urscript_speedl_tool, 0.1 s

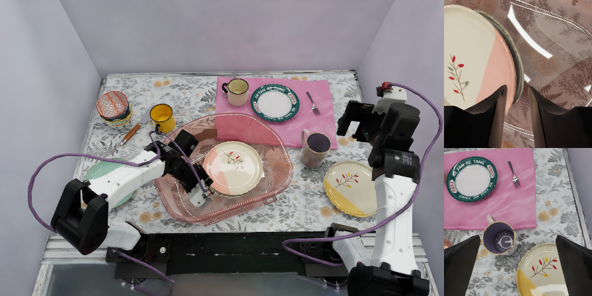R 373 673 483, 7 41 91, 99 8 -11, 91. L -69 870 377, 59 79 -16, -69 39 -61, 26. Camera 958, -2 86 51, 100 2 0

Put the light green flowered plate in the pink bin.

speedl(in_tool([0.000, 0.000, 0.000, 0.00, 0.00, 0.00]), a=5) # right
rq_move(2) # right
speedl(in_tool([0.031, 0.013, -0.106, 0.27, 0.01, -0.64]), a=5) # left
rq_move(150) # left
